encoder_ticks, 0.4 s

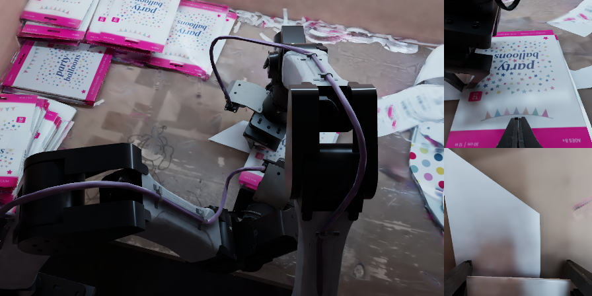R joints 15 127 90 -49 -14 -66, 404 -83 15, 1 25 -97, 99 -16 -3, 70. L joints -69 120 57 19 -51 -35, 286 -136 53, 89 -13 -43, -16 -99 -4, 0. Camera -78 -127 833, 46 12 -88, 25 -97 0
2214,3494,3072,1495,1889,1301,70,1268,3416,2697,2268,1463,1654,0

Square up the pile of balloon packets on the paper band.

2192,3442,3016,1510,1891,1284,70,1268,3416,2697,2268,1463,1654,1
